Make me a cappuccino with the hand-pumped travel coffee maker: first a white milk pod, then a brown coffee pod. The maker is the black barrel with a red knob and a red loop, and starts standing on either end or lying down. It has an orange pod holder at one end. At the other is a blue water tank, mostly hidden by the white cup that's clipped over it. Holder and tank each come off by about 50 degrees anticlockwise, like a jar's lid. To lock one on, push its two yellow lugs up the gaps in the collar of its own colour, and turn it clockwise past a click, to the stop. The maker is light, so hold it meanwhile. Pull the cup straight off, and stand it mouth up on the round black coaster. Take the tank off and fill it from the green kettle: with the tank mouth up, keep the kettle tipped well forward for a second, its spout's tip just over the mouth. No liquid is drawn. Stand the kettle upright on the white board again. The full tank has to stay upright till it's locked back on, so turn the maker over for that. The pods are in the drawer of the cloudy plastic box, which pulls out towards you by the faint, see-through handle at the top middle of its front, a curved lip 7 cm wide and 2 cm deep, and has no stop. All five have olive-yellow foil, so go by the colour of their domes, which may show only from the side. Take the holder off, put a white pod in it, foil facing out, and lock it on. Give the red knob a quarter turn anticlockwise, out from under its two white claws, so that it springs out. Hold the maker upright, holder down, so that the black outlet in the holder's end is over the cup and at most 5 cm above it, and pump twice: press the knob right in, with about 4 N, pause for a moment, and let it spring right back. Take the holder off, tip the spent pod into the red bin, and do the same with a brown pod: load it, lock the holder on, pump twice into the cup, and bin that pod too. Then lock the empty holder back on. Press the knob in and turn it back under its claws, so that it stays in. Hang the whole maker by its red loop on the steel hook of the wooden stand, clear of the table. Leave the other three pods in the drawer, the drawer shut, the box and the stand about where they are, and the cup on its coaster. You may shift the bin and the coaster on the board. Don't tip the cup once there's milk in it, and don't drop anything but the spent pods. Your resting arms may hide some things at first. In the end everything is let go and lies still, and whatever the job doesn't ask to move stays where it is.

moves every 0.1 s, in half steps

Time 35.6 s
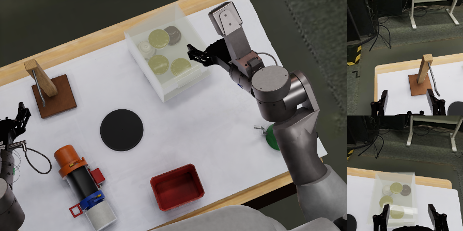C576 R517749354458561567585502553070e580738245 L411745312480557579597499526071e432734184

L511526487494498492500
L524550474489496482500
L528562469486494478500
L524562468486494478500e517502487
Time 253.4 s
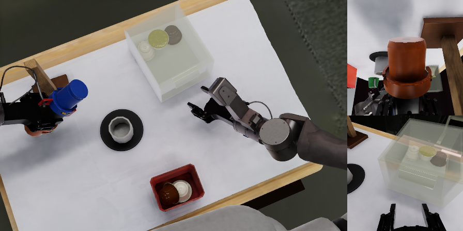C576 R514796334436555553563500577048e615709275 L430779321567569526464500593048e401686243

R510502478 L497506508
R508502477 L498506506
R510504478 L498506506
R508504482 L499506504
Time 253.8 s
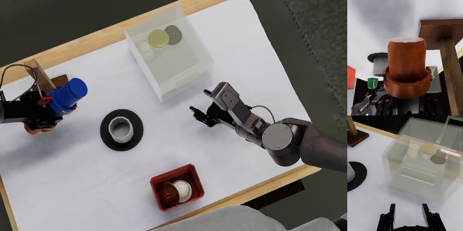C576 R516795332436555553564499577048e616708274 L430780322567569526464500593048e402688244

R505504487 L499504504
R503504491
R503504492
R503504492
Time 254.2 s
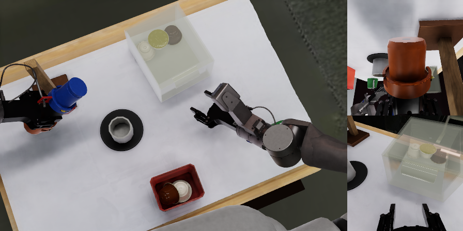C576 R516795331436556553564499577048e617708274 L430780323567569526464500593048e403688244

R503504492
R503504492
R500502494
R499502496
hold
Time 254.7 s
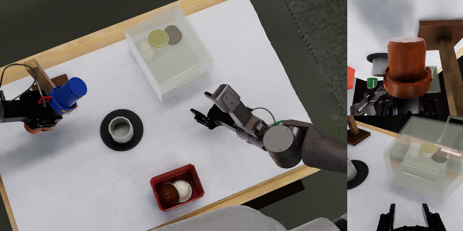C576 R516796330436556553563499577048e617708274 L430780323567569526464500593048e403689244

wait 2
L503504499
L504506499
L504508499499498502490
L503508499
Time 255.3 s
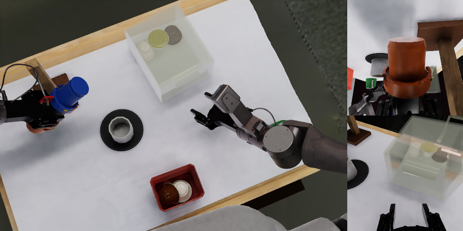C576 R516796330436556553563499577048e617708274 L431780323567569527463500593048e403689244

L499506496499498502523
L496506494499500502523
L496504494497502501517
L495502496
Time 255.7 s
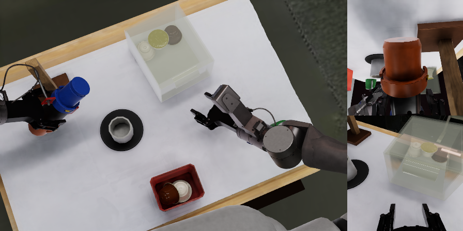C576 R516796330436556553563499577048e617708274 L431781323567569527463500593069e403689244

L498502495
L498504495
L498502495
L482490490
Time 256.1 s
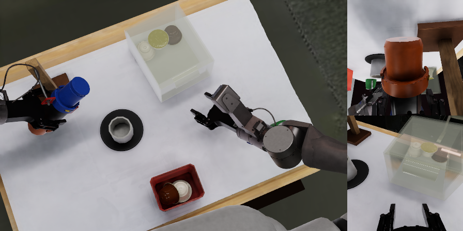C576 R516796330436556553563499577048e617708274 L431781323567569527463500593069e403688244

L469476485
L450456480
L443444476
L433436474
